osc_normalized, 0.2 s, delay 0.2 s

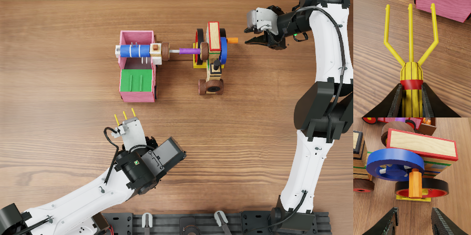R 495 -181 190, 17 71 -68, 97 1 24, 33. L 219 139 108, 62 25 -74, 36 -93 -2, 19. Camera 20 23 905, 32 0 -95, -2 -100 -1

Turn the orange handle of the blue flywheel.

[0.001, 0.000, 0.003, 0.000, 0.000, 0.000, 0.26, 0.005, 0.000, -0.078, 0.015, -0.009, 0.019, 1.00]
